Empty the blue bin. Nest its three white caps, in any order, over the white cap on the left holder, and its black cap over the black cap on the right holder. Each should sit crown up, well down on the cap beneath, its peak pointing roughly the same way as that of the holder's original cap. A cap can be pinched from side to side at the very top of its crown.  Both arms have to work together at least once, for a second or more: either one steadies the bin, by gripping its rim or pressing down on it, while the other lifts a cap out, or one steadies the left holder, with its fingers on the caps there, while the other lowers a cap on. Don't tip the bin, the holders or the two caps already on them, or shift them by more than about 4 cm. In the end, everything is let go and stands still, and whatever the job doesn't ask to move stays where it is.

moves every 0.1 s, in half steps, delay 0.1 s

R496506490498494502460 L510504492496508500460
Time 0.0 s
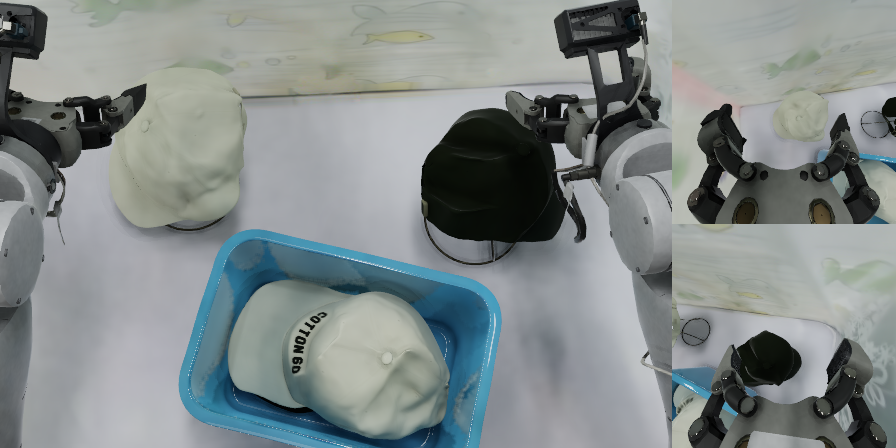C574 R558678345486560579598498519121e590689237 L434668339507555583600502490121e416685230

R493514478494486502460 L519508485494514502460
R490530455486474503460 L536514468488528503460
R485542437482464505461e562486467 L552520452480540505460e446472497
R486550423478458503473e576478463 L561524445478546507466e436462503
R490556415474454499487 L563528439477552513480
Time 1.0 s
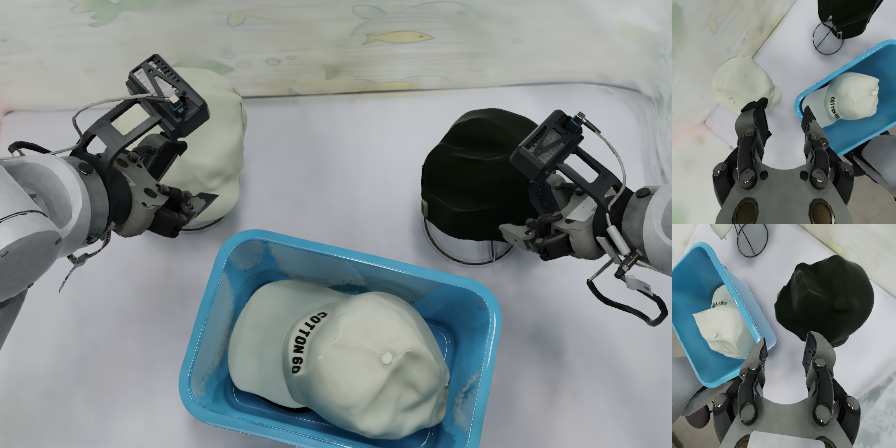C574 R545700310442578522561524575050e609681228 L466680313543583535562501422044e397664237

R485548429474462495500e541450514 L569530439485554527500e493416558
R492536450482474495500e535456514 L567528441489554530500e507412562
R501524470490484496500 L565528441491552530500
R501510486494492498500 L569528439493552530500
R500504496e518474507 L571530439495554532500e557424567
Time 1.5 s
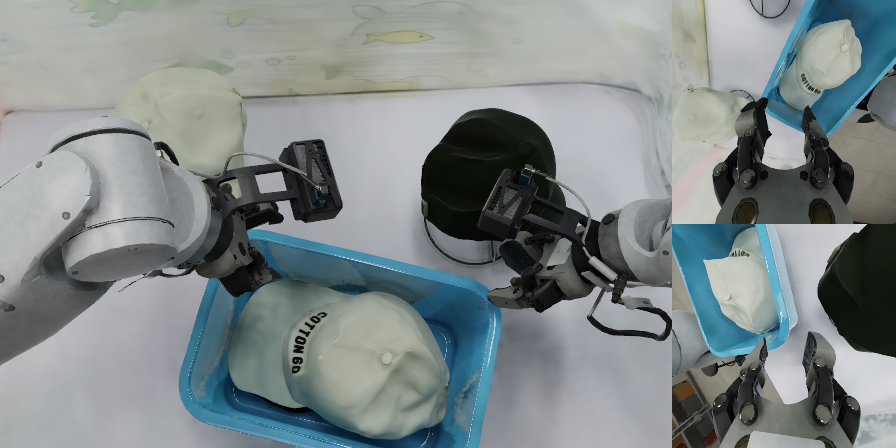C574 R542708298441581498544534583050e616674231 L486689295529596504513501401044e404645253

Re524466505 L569528441501554532500e569422565
R508502500 L567528441503554532500
R504500502 L563526443505550530500
R502500500e518472503 L561524447505546526500e594446540
Re524464505 L542518464505534518500
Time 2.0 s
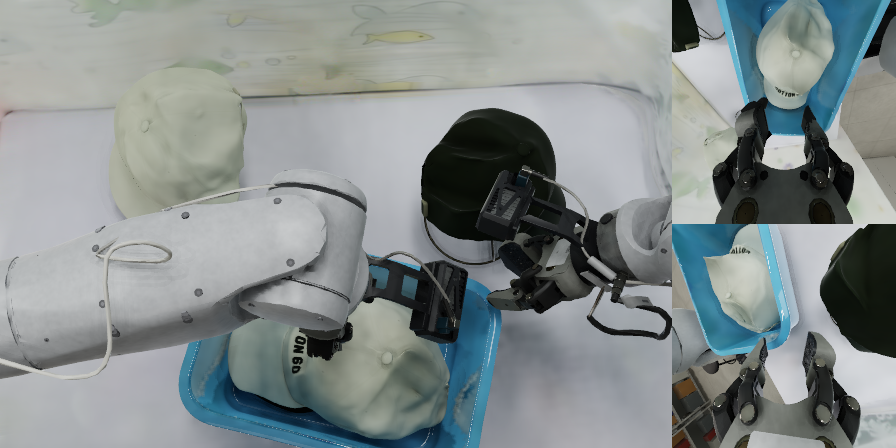C574 R542708298441581498544534583050e618670232 L503695281505600499469501405044e420631265

R508502500 L525512479505522512500
L510506492502510506500e524474507
Re510482502 L504502498e510474502
Re510482502 L496498506
hold
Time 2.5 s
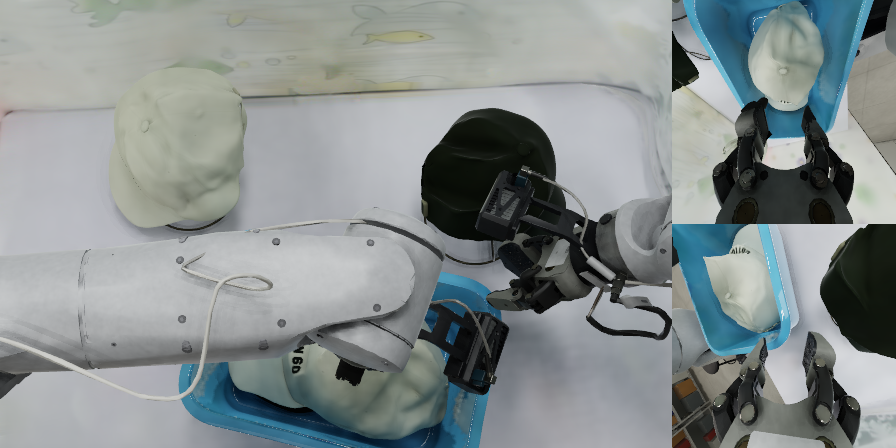C574 R543708298442581498545534583050e620666232 L505696279501600500462501407044e428626268

hold
hold
hold
hold
hold
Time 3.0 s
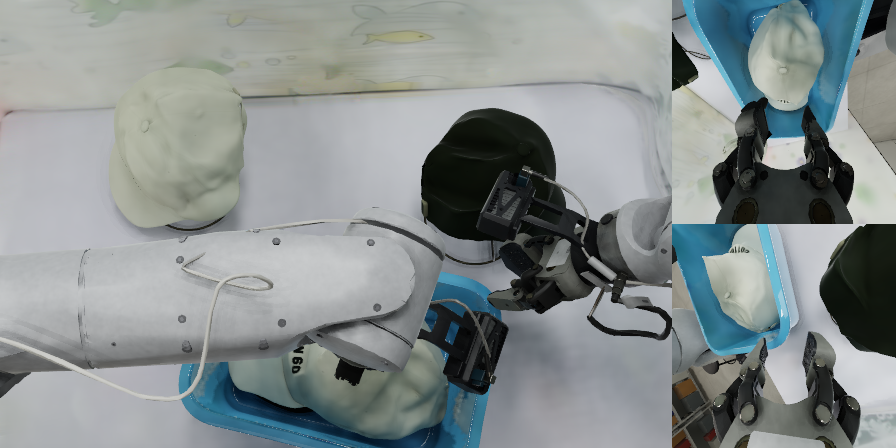C574 R543708298442581498545534583050e621665232 L505696279501600500462501407044e428626268

hold
R492510500
R484520501
R476532499
R472540497e496500510
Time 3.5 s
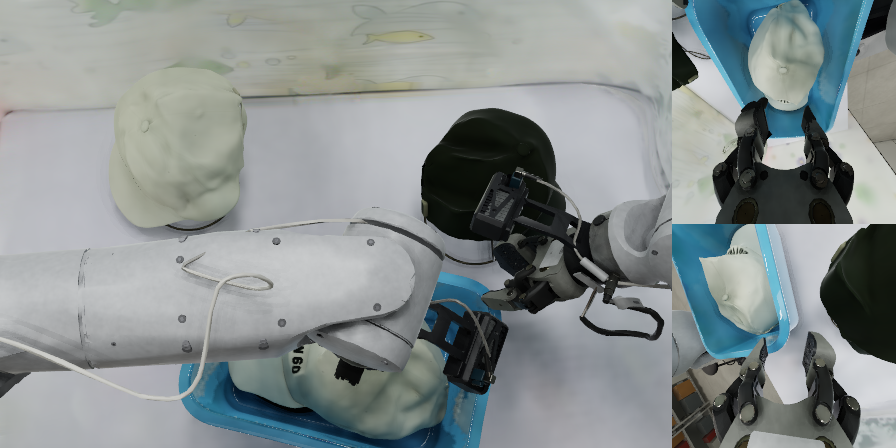C574 R540711299442581499545534583050e620666233 L505696279501600500462501407044e428626268

R474536495e500494510
R486526497
R494512502500500498460
R496504500500500500460
R500502502502500500463
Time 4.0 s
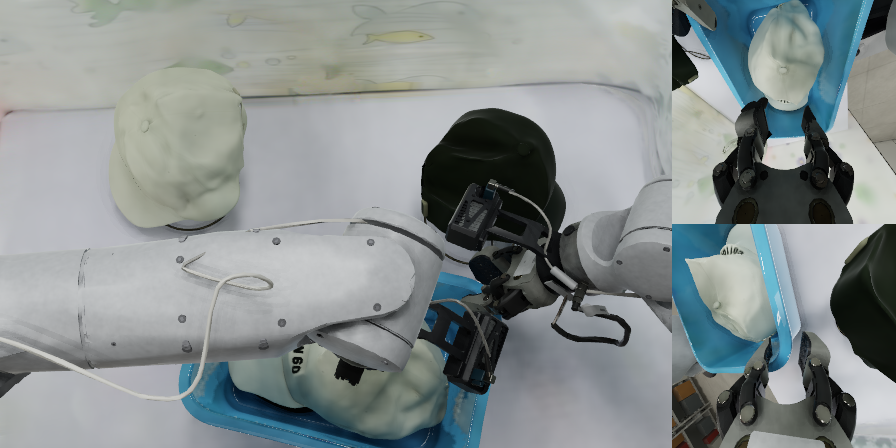C574 R536717298441581498545534583020e619666234 L505696279501600500462501407044e428626268

R502502502500500500480
R502502500500500500480
R502502500500500500480
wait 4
L500514500
L500528502500498500500
L500548500e510494502
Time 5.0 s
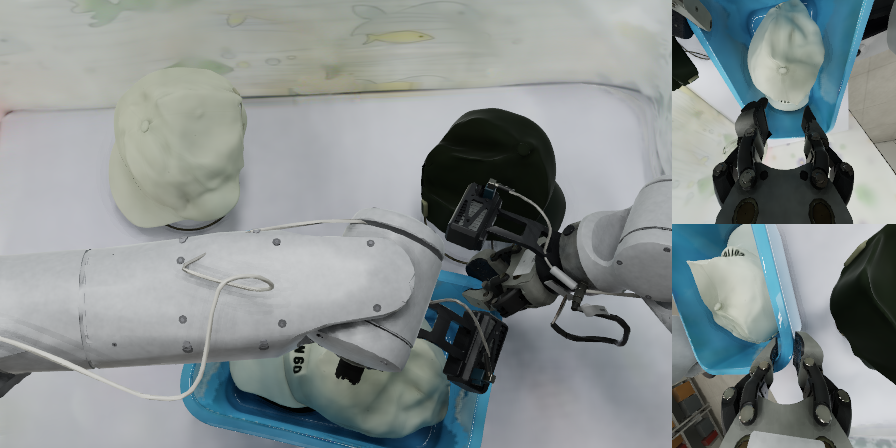C574 R536717298441581498545534583020e619667234 L505699279501600501463501407044e428626268

L500562500e514492503
L496556504
L496546502
L500536498e514490503
L500528498e516480503
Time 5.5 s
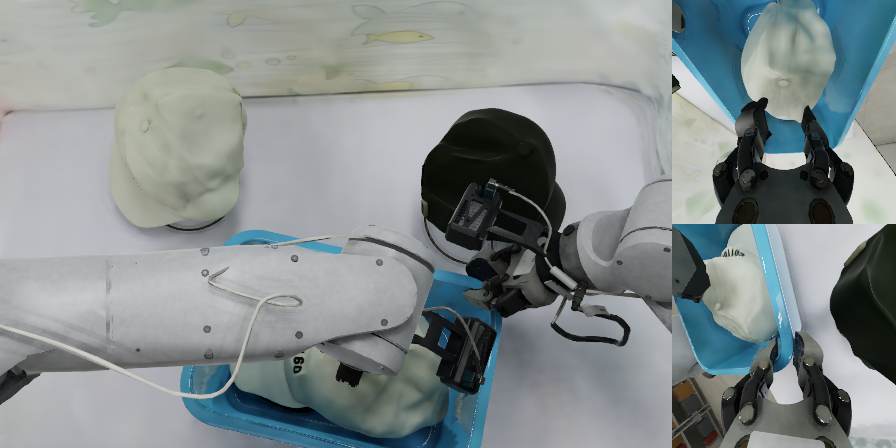C574 R536717298441581498545534583020e619667234 L506711279502600500463500407044e430627268

L496512504502498502460
L498504502502498502460
L500500500502500500469
L500500500500500500485
L500500500500500500485
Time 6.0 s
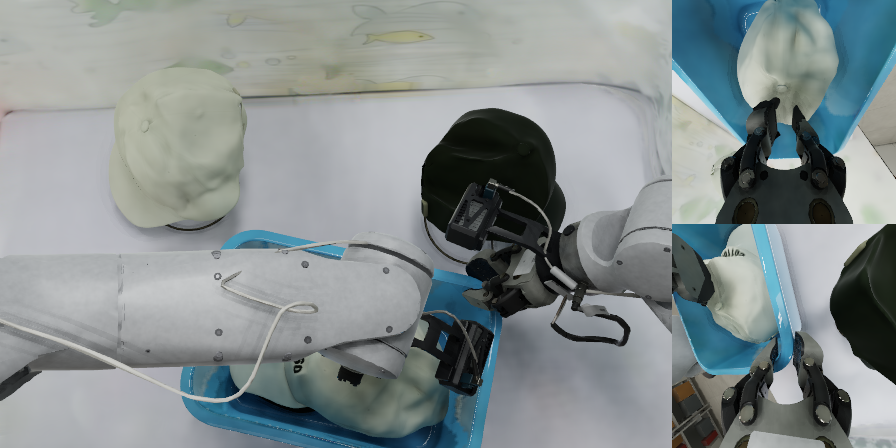C574 R536717298441581498545534583020e619667234 L505713279501600500464501407016e431624268

L500500500500500500485
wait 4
L500490500
L500480500
L502460502
L502446502e502448496
L504428504e502430492
L500416506
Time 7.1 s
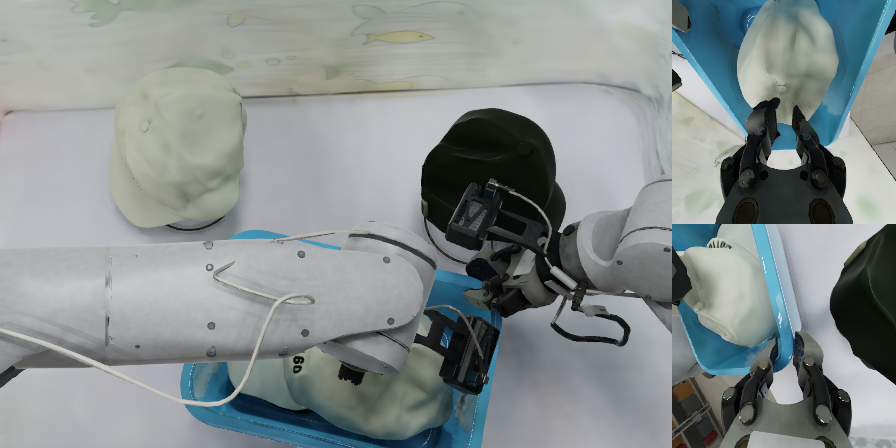C574 R536717298441581498545534583020e619667234 L505703279501600500464500407016e431617267

L500416504
L502420504
L502430504e503434480
L504438502e507430478
L494450508
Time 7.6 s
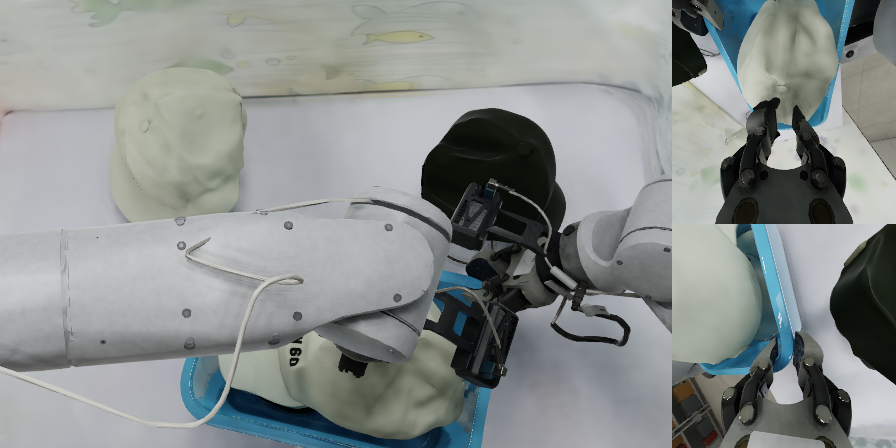C574 R536717298441581498545534583020e619667234 L505684279501600500464500407016e430603264

L490458510502498502490
L479460515502492500490e487456477
L473458521504490496490e479452471
L454466534508488496490
L446472536510486496490
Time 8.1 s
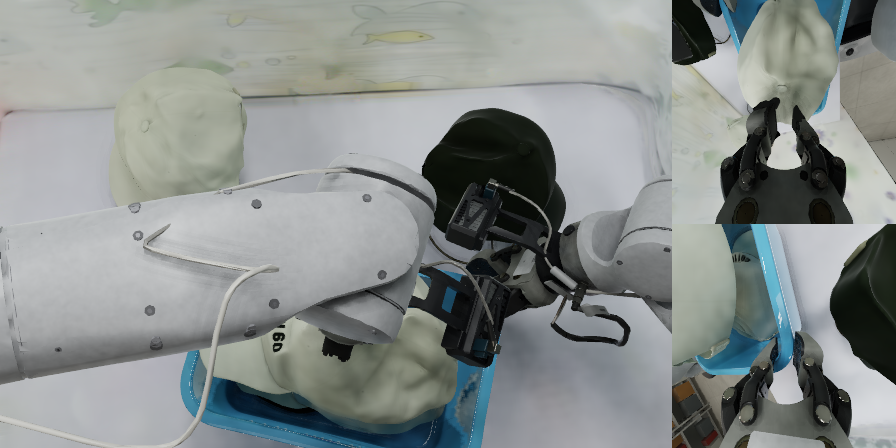C574 R536717298441581498545534583020e619667234 L498674284502600504471504404016e424593257

L438478541512482495490
L434478545516482493490e440482463
L428484549516480493490e440486461
L426484549518480495490
L444490535514484497490
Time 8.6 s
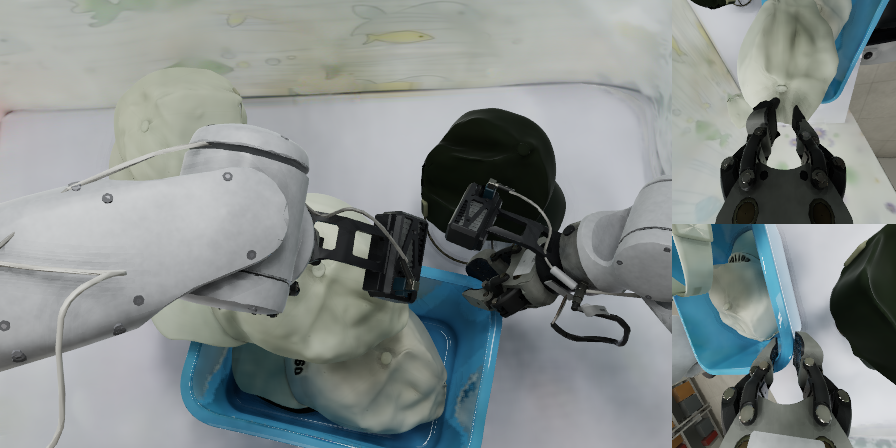C574 R536717298441581498545534583020e619667234 L482670295506598518487518403016e412590251

L465494522508490496490
L486498509
L494498504
hold
hold
